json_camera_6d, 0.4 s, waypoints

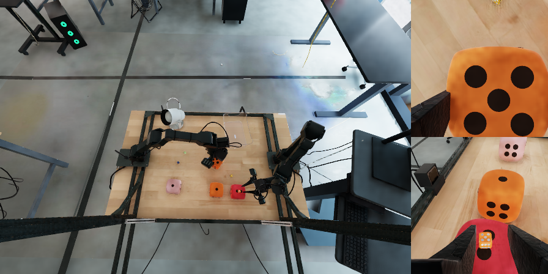R 218 292 892, -89 33 32, -18 -89 42, 27. L 68 137 992, 26 58 78, -58 74 -35, 70. Camera 1056, 1 -42 -91
{"right": {"position": [0.218, 0.292, 0.892], "rotation": [-0.421, -0.315, -0.851, -0.181, -0.890, 0.419], "gripper": 0.027}, "left": {"position": [0.068, 0.137, 0.992], "rotation": [0.773, 0.359, -0.524, -0.579, 0.735, -0.351], "gripper": 0.070}}

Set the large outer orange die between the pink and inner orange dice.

{"right": {"position": [0.104, 0.246, 0.934], "rotation": [-0.468, -0.223, -0.855, -0.305, -0.867, 0.394], "gripper": 0.027}, "left": {"position": [-0.008, 0.206, 0.917], "rotation": [0.897, 0.139, -0.421, -0.328, 0.847, -0.419], "gripper": 0.065}}
